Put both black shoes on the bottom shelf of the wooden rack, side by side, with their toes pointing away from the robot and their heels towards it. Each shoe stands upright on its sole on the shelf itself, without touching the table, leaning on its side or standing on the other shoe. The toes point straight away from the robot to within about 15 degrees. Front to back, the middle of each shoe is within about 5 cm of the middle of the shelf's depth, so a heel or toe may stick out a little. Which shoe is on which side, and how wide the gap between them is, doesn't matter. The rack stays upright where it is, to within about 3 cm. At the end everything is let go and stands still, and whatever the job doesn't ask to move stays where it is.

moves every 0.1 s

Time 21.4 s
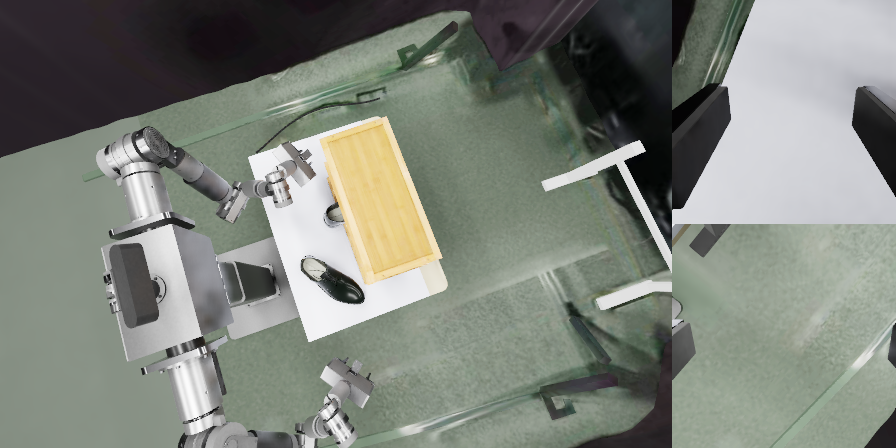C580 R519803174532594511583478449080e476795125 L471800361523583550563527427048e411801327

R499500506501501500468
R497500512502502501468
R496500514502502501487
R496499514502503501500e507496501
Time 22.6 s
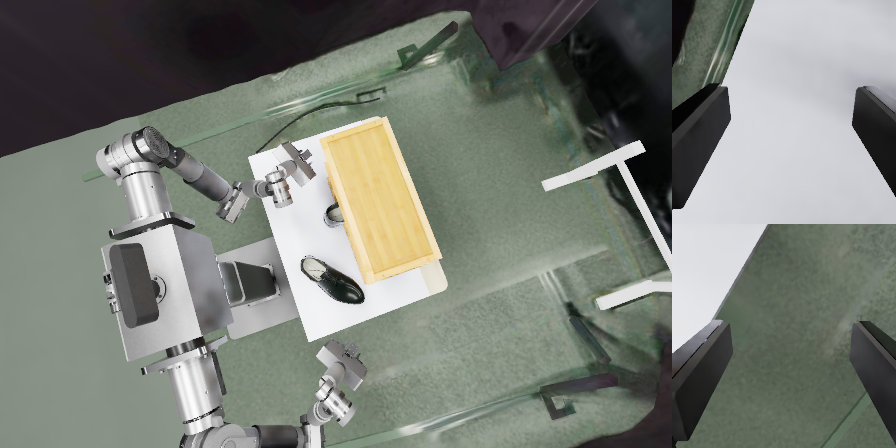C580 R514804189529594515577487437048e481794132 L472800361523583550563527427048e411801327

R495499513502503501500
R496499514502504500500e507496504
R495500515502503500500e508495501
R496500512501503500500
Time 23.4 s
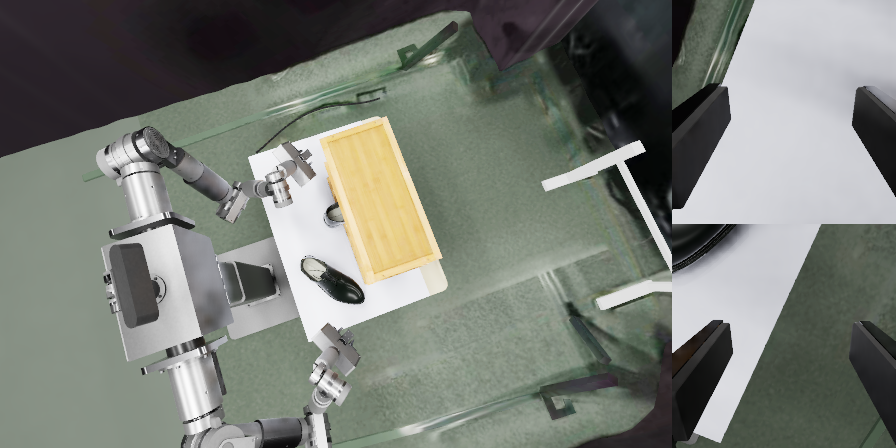C580 R510803201529594517569492428048e484794140 L472800361523583550563527427048e411801327

R496499513501503500500
R495498513501504501500
R494499514501504501500
R495499514502503500500e507495507
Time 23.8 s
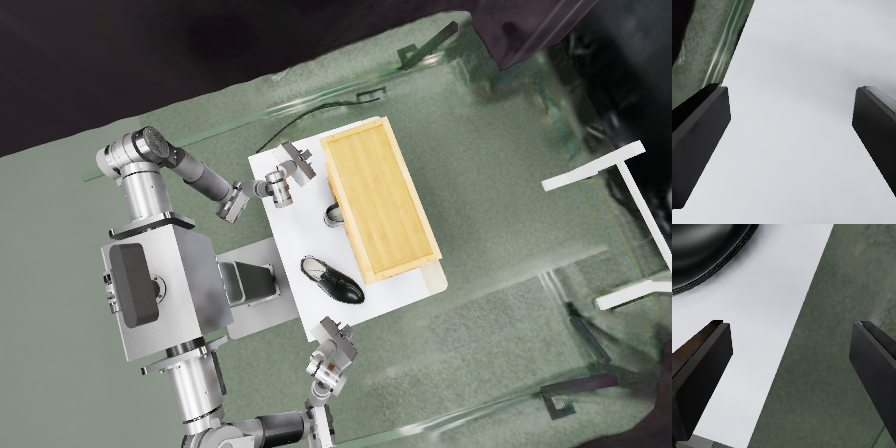C580 R507803206529594517565494424048e485793145 L472800361523583550563527427048e411801327

R495499514501503500500e509493505
R496499512500503500500
R495499513501504500500
R495499514501504501500
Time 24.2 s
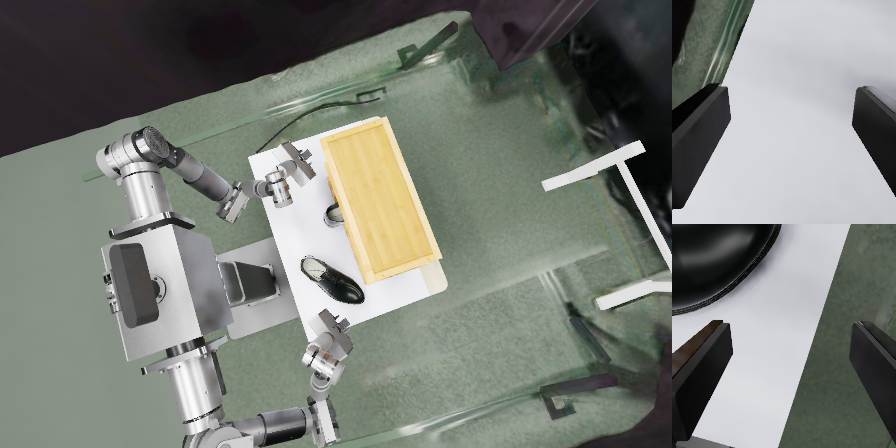C580 R506803211530594516559495420048e487792149 L472800361523583550563527427048e411801327

R494499514501503501500e507494510
R495499513501504500500e508493507
R497498512501504500500
R495498514501503501500
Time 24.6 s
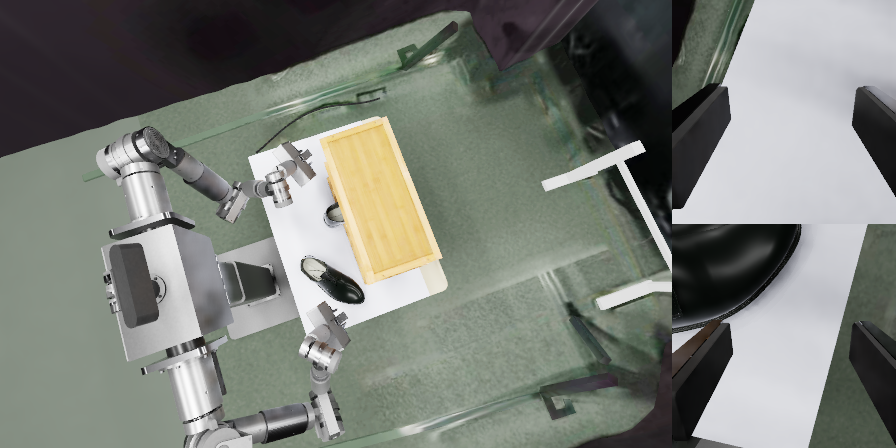C580 R504802216530594516554497416048e489790153 L472800361523583550563527427048e411801327

R494499514501504501500
R494499514502504501500e504495510
R494499514502503501500e506494509
R497499512500503500500
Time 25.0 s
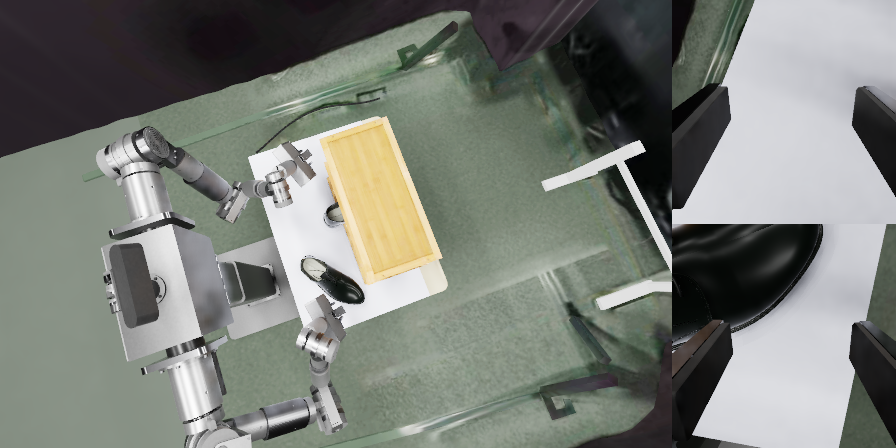C580 R501802222530594516549499413048e490789159 L472800361523583550563527427048e411801327

R495499513501504500500
R494499514501505500500
R494499514501505501500
R494499514501504501500e503495511
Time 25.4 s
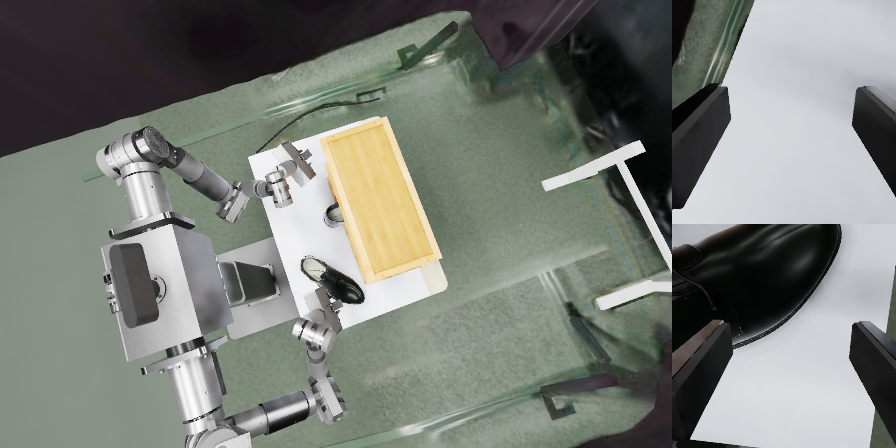C580 R499802227530594515542501409048e489789165 L472800361523583550563527427048e411801327

R494499514501504501500e503495510
R497499512501504500500
R495500513501505500500
R494500513501505500500
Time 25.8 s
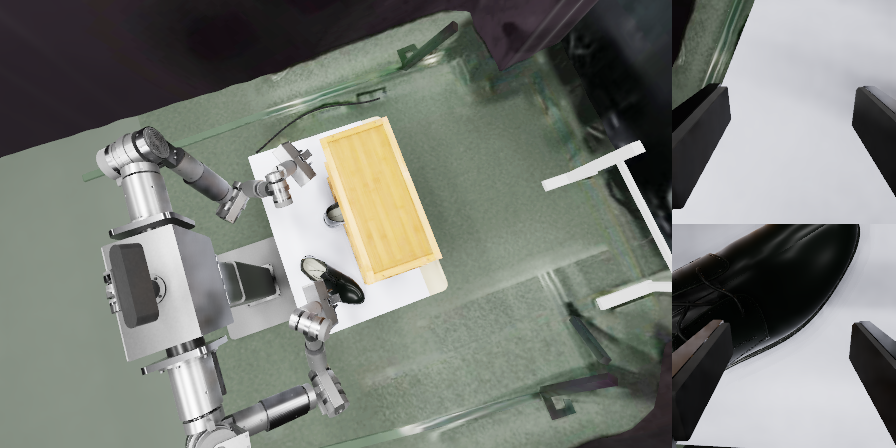C580 R497802233531594514534502406048e489787171 L472800361523583550563527427048e411801327

R494500514501505500500
R494500514501506500500
R493500514501505500500
R494500513501505500500e499496513
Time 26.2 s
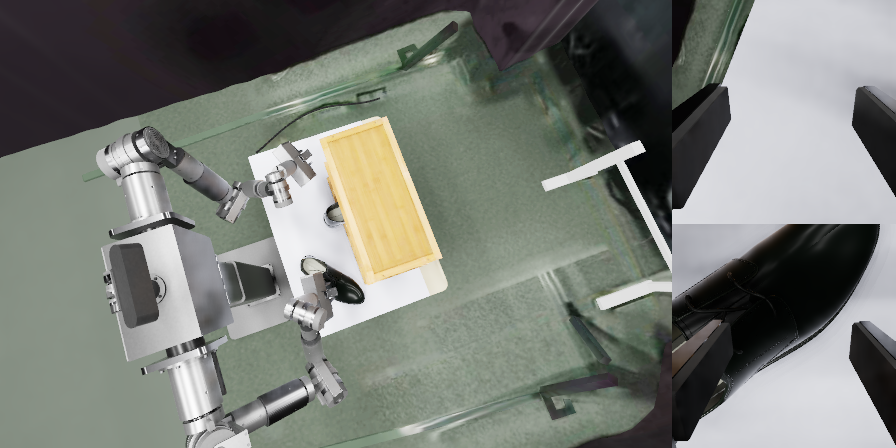C580 R495802238532594512526504403048e486787177 L472800361523583550563527427048e411801327

R495500513500506500500e500495513
R495500513500506500500
R494500514500506500500
R494500513500505500500
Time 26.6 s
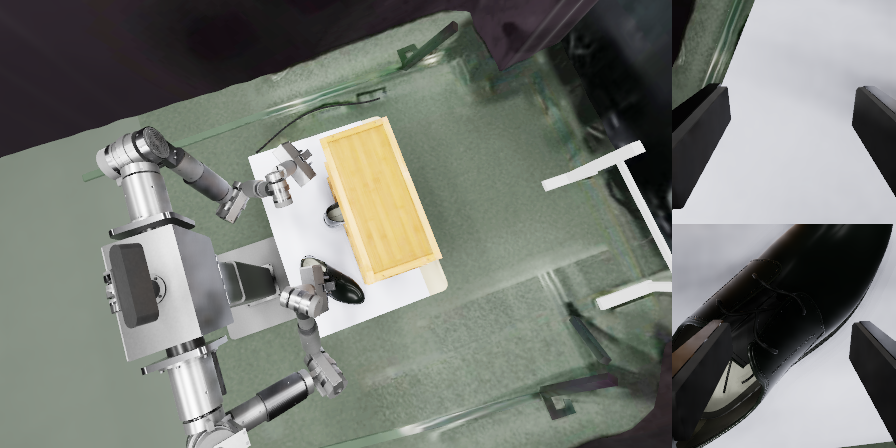C580 R493802244533594509516504401048e485786183 L472800361523583550563527427048e411801327

R494501513500506499500
R494501513500507499500
R493501514500506500500
R493501513500506499500
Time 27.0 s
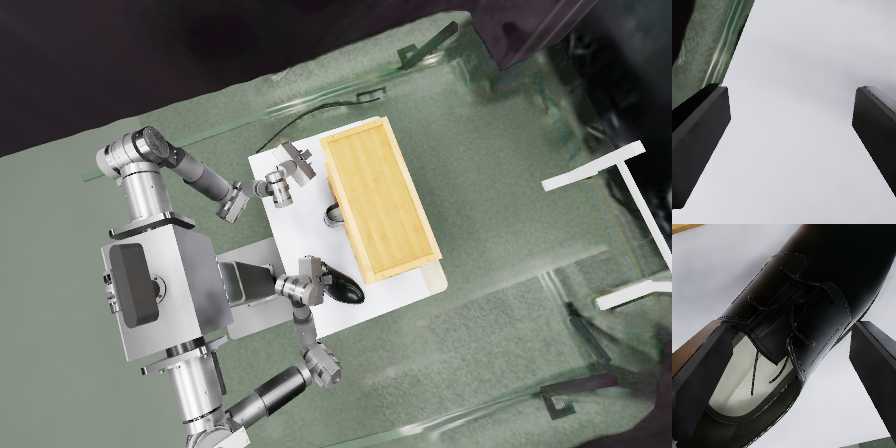C580 R491803249535593506505504400048e482785190 L472800361523583550563527427048e411801327

R493501513500507499500
R494502513500507499500
R494502513499507499500
R494501513499507499500
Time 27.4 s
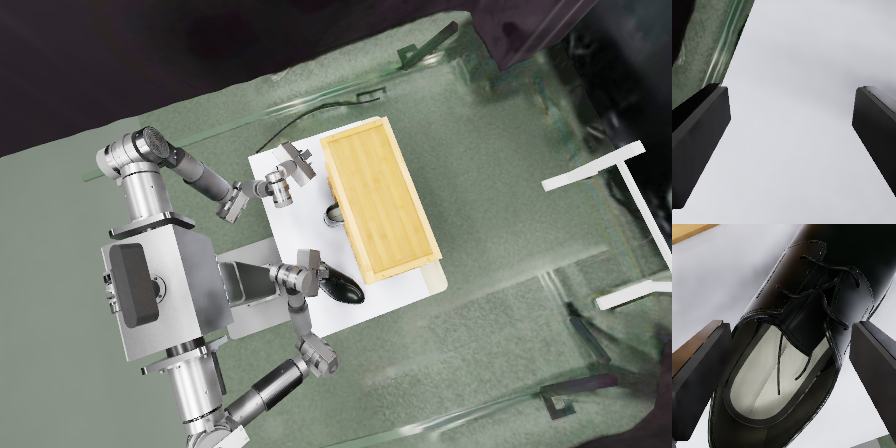C580 R489804254537593501494503400048e478784196 L472800361523583550563527427048e411801327

R493501513499508499500
R493502512499508499500
R494502512500506500500
R495502510500506500500
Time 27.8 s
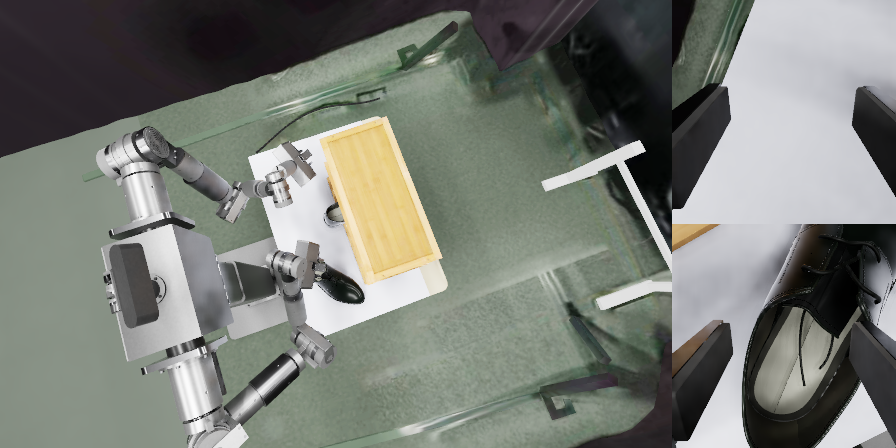C580 R487805259538592495482503402048e474782202 L472800361523583550563527427048e411801327

R496501508499505499500
R496501508499504499500
R496501508499505499500
R496501507499504500500
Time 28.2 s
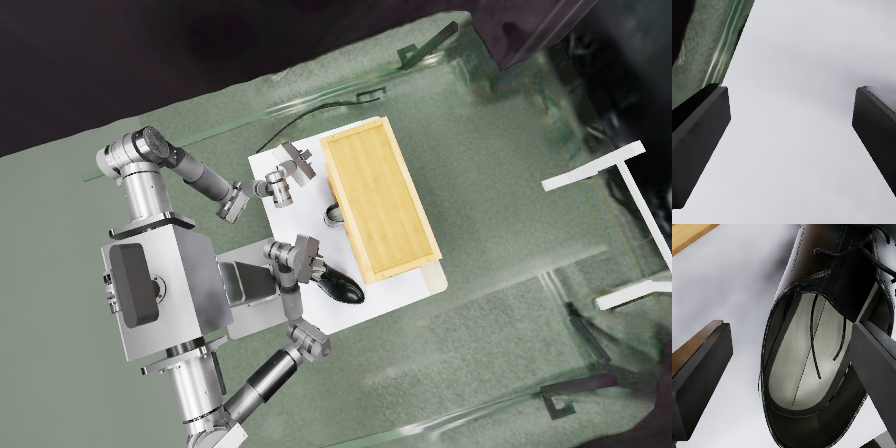C580 R485805262539592491475501403048e471781206 L472800361523583550563527427048e411801327

R496501506499504500500
R497501505500504499500
R497501505500503499500
R498501505499503500500
